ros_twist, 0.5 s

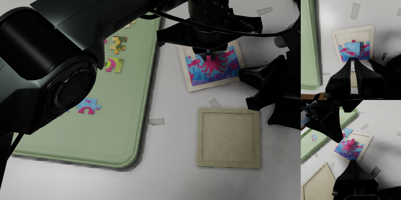R 321 -55 15, 35 75 -56, 70 -61 -37, 0. L 345 10 52, -3 1 -100, 14 -99 -1, 7. Camera 1 0 709, 36 15 -92, 6 -99 -14

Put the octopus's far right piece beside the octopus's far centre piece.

right_twist: {linear: {x: 0.000, y: 0.000, z: -0.001}, angular: {x: 0.00, y: 0.00, z: 0.00}}
right_gripper: {position: 0.000}
left_twist: {linear: {x: -0.144, y: 0.207, z: 0.007}, angular: {x: -0.01, y: 0.00, z: -0.25}}
left_gripper: {position: 0.003}
